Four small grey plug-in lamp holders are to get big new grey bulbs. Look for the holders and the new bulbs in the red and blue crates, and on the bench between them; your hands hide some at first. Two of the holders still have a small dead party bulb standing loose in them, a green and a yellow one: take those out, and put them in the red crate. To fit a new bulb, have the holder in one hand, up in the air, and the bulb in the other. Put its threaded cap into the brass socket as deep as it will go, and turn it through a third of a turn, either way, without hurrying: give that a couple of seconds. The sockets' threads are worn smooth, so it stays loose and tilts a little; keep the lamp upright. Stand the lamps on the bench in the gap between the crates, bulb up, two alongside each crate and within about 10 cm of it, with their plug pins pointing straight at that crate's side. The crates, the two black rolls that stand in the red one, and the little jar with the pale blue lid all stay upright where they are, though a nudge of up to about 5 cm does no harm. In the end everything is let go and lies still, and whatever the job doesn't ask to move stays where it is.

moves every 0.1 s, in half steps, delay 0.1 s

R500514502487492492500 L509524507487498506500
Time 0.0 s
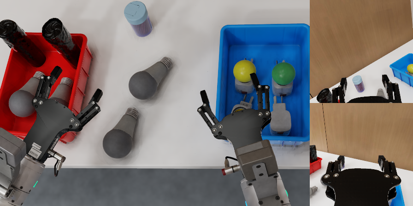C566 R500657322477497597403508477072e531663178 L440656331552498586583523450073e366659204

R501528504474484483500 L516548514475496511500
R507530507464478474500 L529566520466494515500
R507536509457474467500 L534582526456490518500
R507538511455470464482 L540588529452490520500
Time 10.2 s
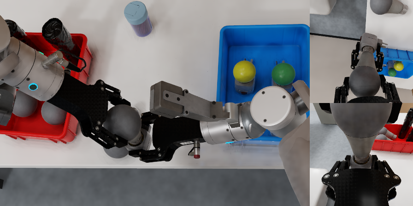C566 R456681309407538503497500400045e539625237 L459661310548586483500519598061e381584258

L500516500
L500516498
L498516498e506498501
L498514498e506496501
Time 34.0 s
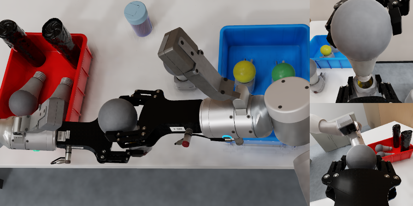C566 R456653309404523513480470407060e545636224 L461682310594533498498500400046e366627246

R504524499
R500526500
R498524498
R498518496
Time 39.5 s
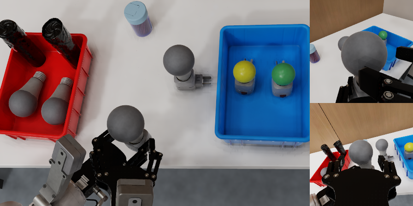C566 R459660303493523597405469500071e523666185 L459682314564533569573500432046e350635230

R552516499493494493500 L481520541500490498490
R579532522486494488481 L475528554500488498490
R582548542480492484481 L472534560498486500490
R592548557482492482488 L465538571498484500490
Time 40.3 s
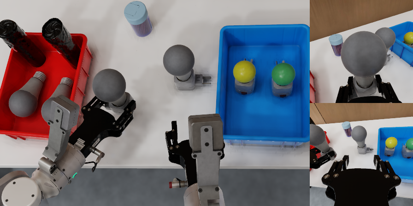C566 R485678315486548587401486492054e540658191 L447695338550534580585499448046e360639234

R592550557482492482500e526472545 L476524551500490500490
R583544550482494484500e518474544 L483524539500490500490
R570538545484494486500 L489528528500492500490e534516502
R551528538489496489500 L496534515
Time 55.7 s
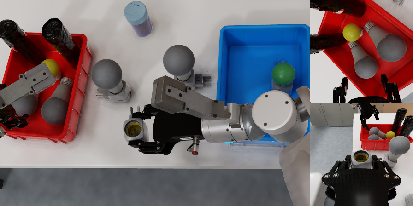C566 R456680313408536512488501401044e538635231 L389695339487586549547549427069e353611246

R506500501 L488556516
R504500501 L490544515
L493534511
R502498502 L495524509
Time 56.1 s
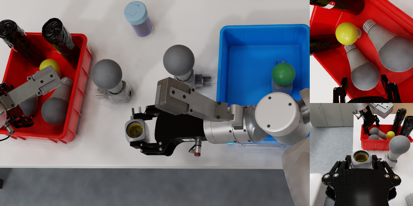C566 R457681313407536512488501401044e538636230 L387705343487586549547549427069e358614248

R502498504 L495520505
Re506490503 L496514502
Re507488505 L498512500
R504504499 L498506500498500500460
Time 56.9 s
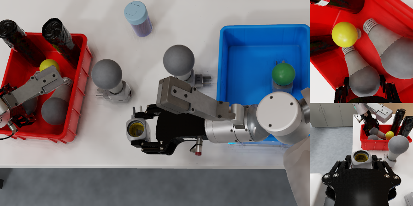C566 R457680313407535512487501401044e539634231 L386708344487587548547548426060e360616249

L499484494
L498466488
L498430484
L497406480500502502490
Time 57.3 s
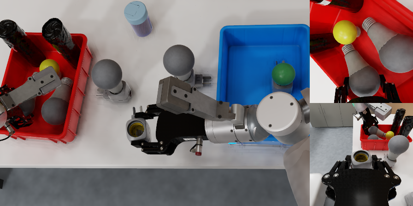C566 R457680313407535512487501401044e539634231 L386704342487587548547548426060e358613248

L514412484503526508490
L528430486504548514490
L542446478505568522490
L550446481508582527490
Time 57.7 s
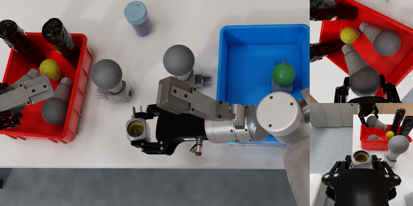C566 R457680313407535512487501401044e539634231 L391689338493585551524552418060e350603246

L556452479510588529490
L556454483512590531490
L556460481514590530490
Re505490505 L558460480518588530490
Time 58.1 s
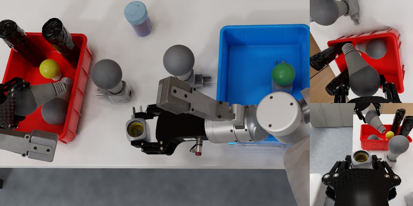C566 R457680313407535512487501401044e539634231 L403681334511581557458556428060e347591244

Re505488505 L556462481522588527490
L558462480522588527490
L556462481526586527490
L560460480527586525490
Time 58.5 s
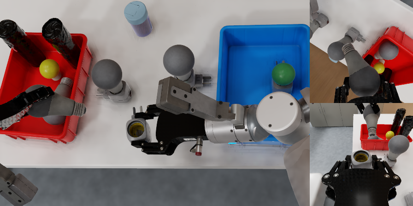C566 R457680313407536512487501401044e539633232 L416673330532577555415549482060e346583242

L560464478529586522490e498492496
L560462482533584520490e500498500
L558464482534582516490
L560466480536584515490
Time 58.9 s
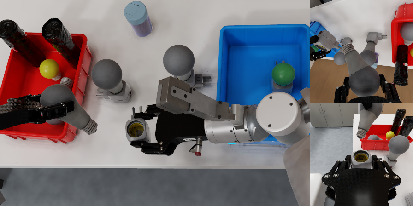C566 R457680313407535512487501401044e539633232 L429666325553572545418530549060e347580242

L558464482538582513490
L558464484539582509490e525500519
L558464484541580507490e527510523
L562466482541580503490
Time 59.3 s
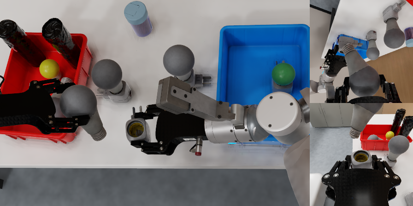C566 R457680313407535512487501401044e540633232 L441659320570567526463503593060e352579246

L562466482542580499490
Re504490503 L560466484544576494490
Re505490505 L553472485537568493490
L549478488533560492490
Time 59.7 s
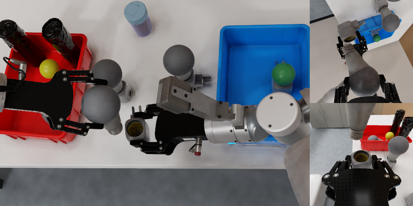C566 R457680313407535512487501401044e540632232 L454651316579561501520472594060e361581251

L534510496521538493490
L520542497512520496490
L506536497504508499490
L502512498
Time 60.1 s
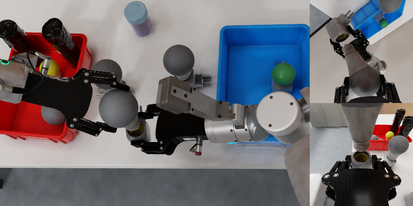C566 R457680313407535512487501401044e540632232 L460654314580559490541459581060e369586256

hold
hold
hold
L496506502
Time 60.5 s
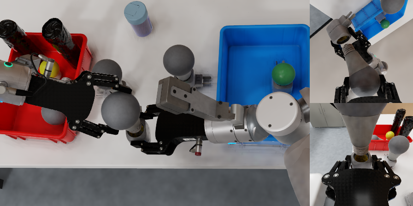C566 R457680313407535512487501401044e540631232 L460655314580559489541459581060e370587256

R500500500501500496490 L494514503500500502490
L494520501
R498498498 L500520498
L500522500
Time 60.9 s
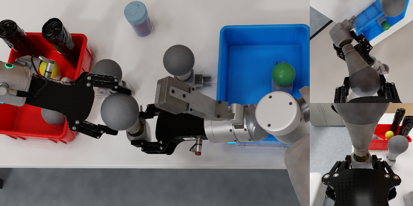C566 R457680313408537513487502401044e541631232 L459657314580559490541459581060e370588256

L500524500
L500524500
L500520498
L500514498
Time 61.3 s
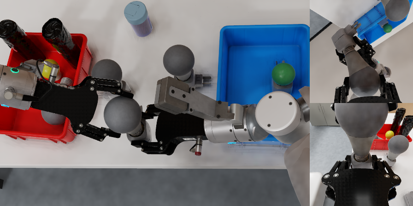C566 R457680313408537512487502401044e541631232 L459661314580559490541459581060e371590257

L502512500
L502514500
R500500500500506500490 L500510500500492500490
R500500500500510500490 L500506500498482500490
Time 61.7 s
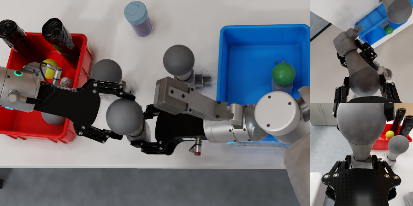C566 R457680313408537513486502401044e541631232 L459663315580559491540459582060e370591256

R499498496498514502490 L498502496498476500490
R500496498500518502490 L498500496500470500490
R499496496500520502490 L497500494500468502490
R498496496500520502490 L497500492498470502490
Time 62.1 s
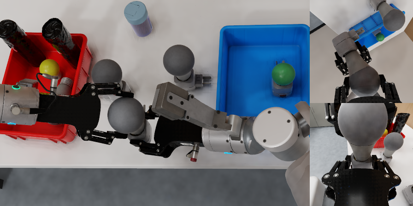C566 R457681314410537524475502403044e546632227 L459664316580559507523459588060e364587254

R499496496500518502490 L497498494498470500490
R499496496500518502490 L497500494500470500490e467496482
R500496498500520502490 L499500494500468500490e470502484
R500496498500520502490 L499500494498468498490
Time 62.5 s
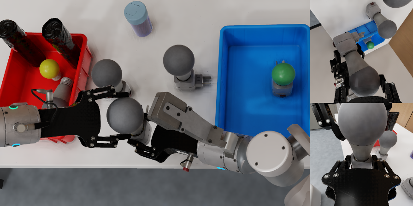C566 R457681314415537537461502408044e551633221 L459664316576559526502459591060e358584250

R499498496498520502490 L499502494498470498490
R499496496500520502490 L501500494500470500490
R499496496500518500490 L501500494500468500490
R500496498500518500490 L501500494498468500490
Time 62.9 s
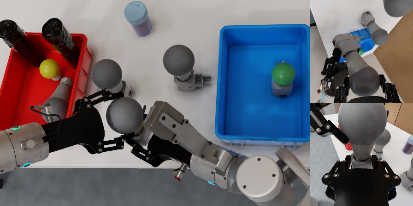C566 R457681314421537549447502415044e554635217 L458664316568559543479459589060e355584249

R500498500500520502490 L501502496498470500490
R502498498500520502490 L501502496500470500490
R501500496498520500490 L503504494500470500490
R502500498498520500490 L503504496500470500490
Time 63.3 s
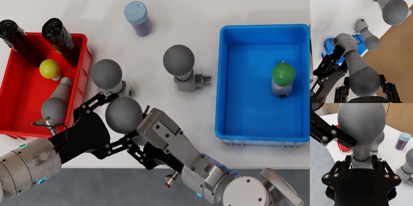C566 R457680314429537561435502424044e554636213 L458663316556559558458459581060e356586250

R500498498500520502490 L503502496498468500490
R500498498500520502490 L503502496498468502490
R500500498500520502490 L503504496500470502490
R500500498500520500490 L502504498500470500490
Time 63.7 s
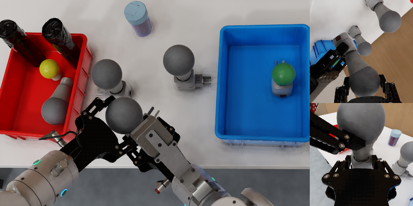C566 R458680314439536571425502434044e554639211 L458663316540559570440459569060e361589253

R498500498498516500490 L502504498500474500490
R498498498498512502490 L504502498500480500490
R498498500500506502490 L502502500500490500490
hold
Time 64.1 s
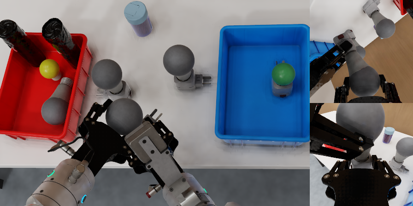C566 R458681313447537576418501442044e553641210 L458664315528559576429459558060e367592255

hold
hold
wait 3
L500500500500500500514
L500500500500500500513
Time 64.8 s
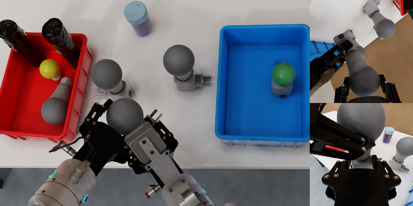C566 R458681313447537577418501443044e552642210 L458664315527559576429459557061e367593256

L502500498500500500512
L502500498
hold
hold
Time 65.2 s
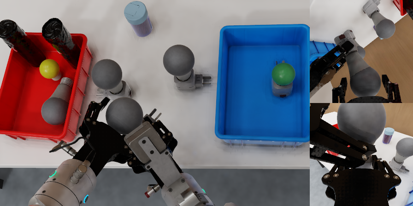C566 R458680314447536577418501443044e552642210 L458664315527559576429459557072e367593255

hold
L497492490
L493484481
L488474471
L485468466
R507504505500508500490 L477476475496496488500
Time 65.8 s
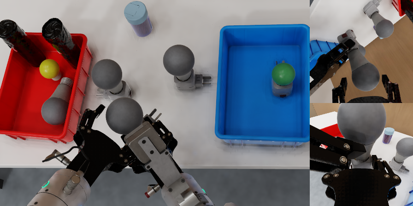C566 R458680314447536577418501443044e552642209 L457661310527559576429459557072e364592254

R513506508500516500490 L468484488491492477500
R520512516500530500490 L469498498480482456500
R527516523500540502490 L478504503472474439500
R532532526498554502490 L477510507463468430500
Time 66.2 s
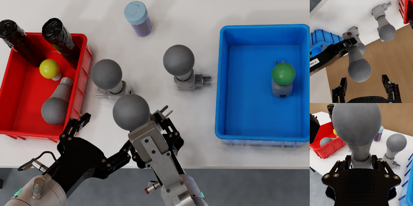C566 R462682317461536585410502457044e548645209 L453658308535559572417484554072e354593249

R540546531498566502490 L477512507454466425500
R529558524498566502490 L475510511448464424500
R527564523498566502490 L474510514444464429500e453546450
R520562518498556502490 L474512514439464433500e464540456
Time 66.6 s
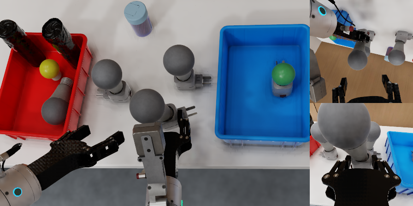C566 R471690323504536593400502503044e531656210 L450660308553559561416547527072e343601240

R516558514498544502490e390524508 L474514514435464436500
R511554509498526502490e425514500 L474512514432466442484
R504556501496514502490 L476512513429466447484
R504542499498506498490 L476510515425466453489
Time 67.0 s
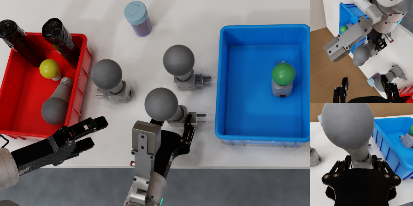C566 R474701326527536589404500529044e513660212 L447662309567559545447581474063e338607234

R500528498 L477512513422468458500
R500518498 L480510515418466462500
R500514498 L481510512415468467500
R498510498500500500517 L483508512426472475500
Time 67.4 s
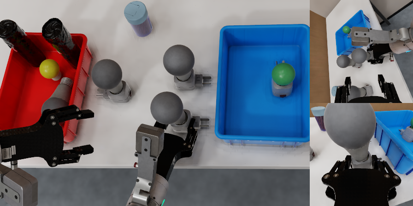C566 R475706326529536588405501531044e510661212 L443664310577558526484558420056e339611234

R498506498500500500517 L484508514437476484500e522522515
R498502498498500500515 L489506509452482490500e520520512
L493506509465486492500
L497504504471490494500
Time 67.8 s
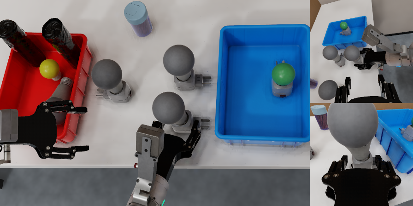C566 R474707326529537588405501531059e510661212 L441665311580558514502520402056e343614237

L495504505473490495500
R496492482 L497502504479492497500
R490482467 L497500504486496498500
R497464444500500502500 L499498504494498499500
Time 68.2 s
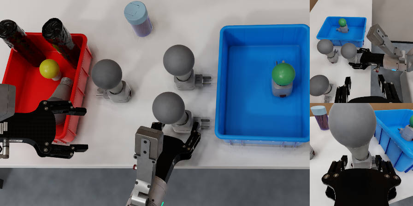C566 R474705324530537588405501532060e511661211 L440666311582557508509502400056e345615238

R511448428498504502500 L499496504
R548440431494510503500
R575436444491514505500e542514432
R604442480491518507500e525512444
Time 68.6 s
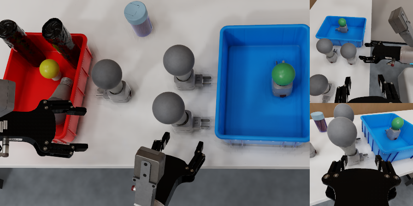C566 R480695311533540585407501536060e518663204 L440666312582557507509500400056e346615239

R614454505489522509500
R613464544491522507500
R604468573493520505500e478496531
R598478590493520505500e462492549
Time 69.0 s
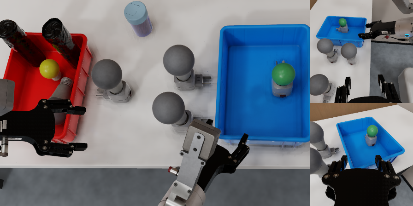C566 R501686315542548577412500548060e521663201 L440666312582557508509500400056e345615239

R589492591491520509500
R587490596491518505500
R587486598493518505500
R564502576495514505500e481462569
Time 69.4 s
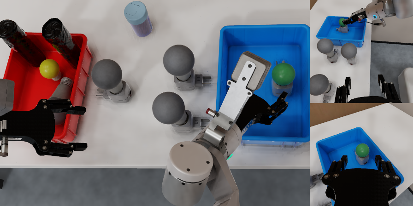C566 R519685333549555567419500559060e516659213 L440666312582557508509500400056e345615239

R545518553496510502500e482472547
R517520524
R507506507
hold
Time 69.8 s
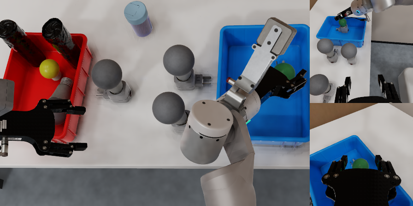C566 R527688342552558563423500564060e514654223 L440666312582557508509500400056e345615239

hold
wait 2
R500528500
R502556500
R499572496
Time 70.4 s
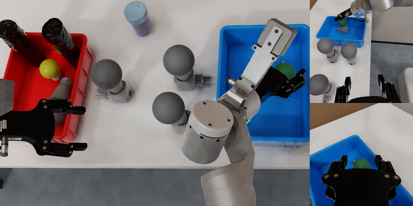C566 R527690343552557563423499564060e513654223 L440666312582557508509500400056e345615239

R498572496
R498558498
R500542498498498498500
R500526500e508496503
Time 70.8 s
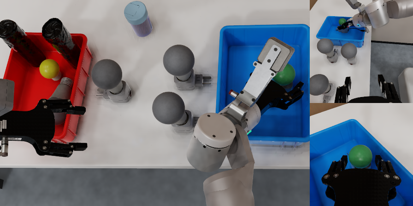C566 R527703342552558563423500564060e512654223 L440666312582557508509500400056e345615239

R498522498
R504512499
R502510500
R500506502500498500460
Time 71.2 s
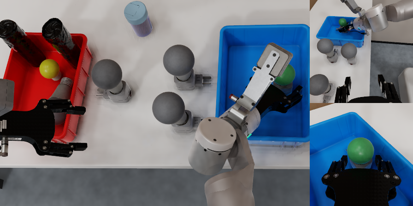C566 R527707342552558563423500564060e512653223 L440666312582557508509500400056e345615239

R498502500500498500460
R500500500500500500460
R502500500500500500460
R502500498500500500460
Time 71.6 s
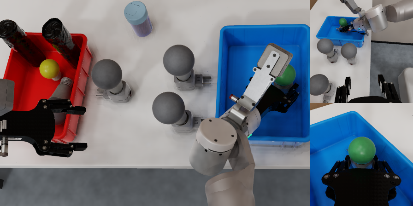C566 R527707343551558564422500563045e512653223 L440666312582557508509500400056e345615239

R500500498500500500460
R500482500
R500464500
R498440502
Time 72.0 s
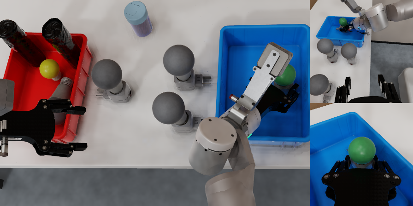C566 R526705342552558563422500563045e513653223 L440666312582557508509500400056e345615239

R500428500502498500490
R485428492502486500490e540506479
R473436481502476500490e550512465
R456434469502458498490
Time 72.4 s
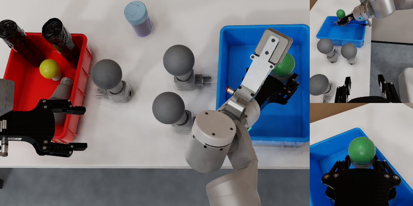C566 R524692341547558567418500558045e519654220 L440666312582557508509500400056e345615239

R438430460500446500490
R431422449502440500490
R426418445502436500490
R424420443502432498490
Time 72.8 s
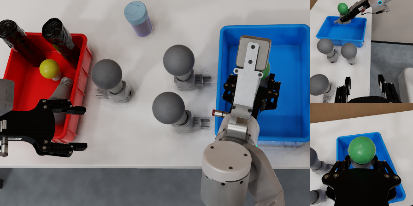C566 R510678333517558579402500521045e534654210 L440666312582557508509500400056e345615239

R424420445504430498490
R421434450502430498490
R415446451502426498490
R414468459502426498490
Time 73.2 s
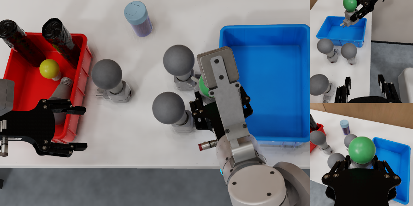C566 R491664322474558577405499468045e551645205 L440666312582557508509500400056e345615239

R415486465502428498490
R412516475502428498490
R409536484502428498490
R408560490500432498490
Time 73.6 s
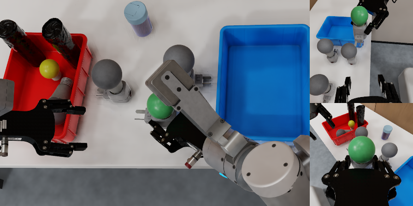C566 R471664314436557552436500423045e557633212 L440666312582557508509500400056e345615239

R407568496500434498490
R417566497500442498490
R427556499500450500490
R448542503500466500490
